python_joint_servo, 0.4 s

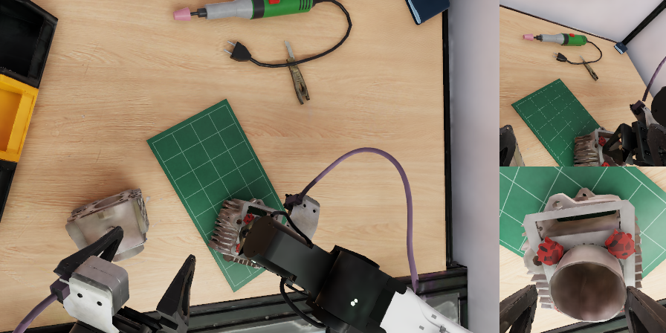R joints 57 100 76 -62 1 85, 180 -26 106, 6 6 -100, -46 -88 -8, 65. L joints -23 30 37 -29 12 -31, 212 171 266, 75 -55 -37, -32 -78 54, 93. Camera 306 207 714, 0 -33 -94, -2 -94 33
right.servo_j([1.001, 1.738, 1.327, -1.081, 0.009, 1.480])
right.gripper.move(0.065)
left.servo_j([-0.406, 0.524, 0.653, -0.511, 0.209, -0.547])
left.gripper.move(0.093)

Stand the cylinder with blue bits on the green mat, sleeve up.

right.servo_j([1.000, 1.745, 1.353, -1.158, -0.012, 1.470])
right.gripper.move(0.084)
